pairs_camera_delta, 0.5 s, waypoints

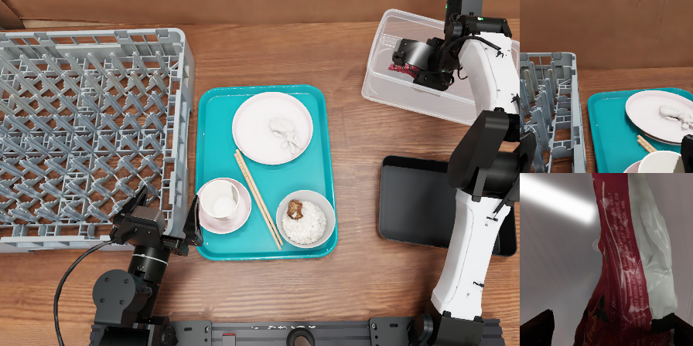R 391 -231 874, 8 1 100, 32 -95 -2, 63. L -156 43 640, 20 -90 39, 98 17 -13, 88. Camera 788, -2 -33 -94

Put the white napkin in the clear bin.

R: position x=-17 y=-33 z=-114 rotation rx=+8.8 ry=+0.7 rz=-0.2 grip=+1 | L: position x=+0 y=+0 z=+0 rotation rx=+0.0 ry=-0.1 rz=+0.1
